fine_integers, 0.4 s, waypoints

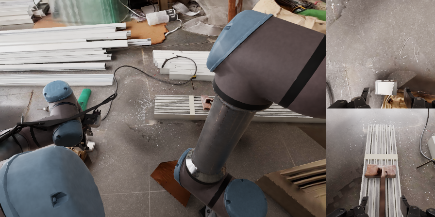R 353 -591 144, 29 41 -87, 82 -57 0, 56. L 518 31 58, 0 0 -100, -80 59 -1, 60. Camera 5 0 819, 51 -33 -79, -55 -84 0
35279,-59125,14408,-24981,-13106,-6721,5580,51839,3070,5806,-14143,28040,-81,5964

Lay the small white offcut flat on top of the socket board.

35281,-59143,14432,-24981,-13110,-6721,5549,51732,2953,1871,-14117,28087,-44,5976
